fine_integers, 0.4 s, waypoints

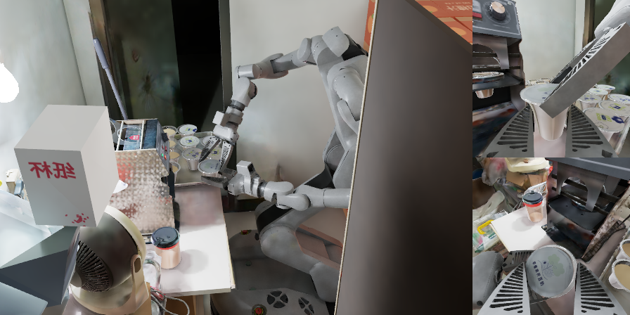R 450 -18 180, 47 51 -72, 74 -68 0, 93. L 458 -14 138, 78 -61 -10, -61 -79 0, 65. Camera 521 1568 1298, -9 -82 -56, -99 11 0
45028,-1778,17990,-24396,-10726,-9785,9261,45844,-1387,13821,19466,-6690,17534,6516

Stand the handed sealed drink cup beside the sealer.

45095,-1831,18037,-24399,-10716,-9810,10732,45827,-1394,13788,19481,-6668,17522,6014
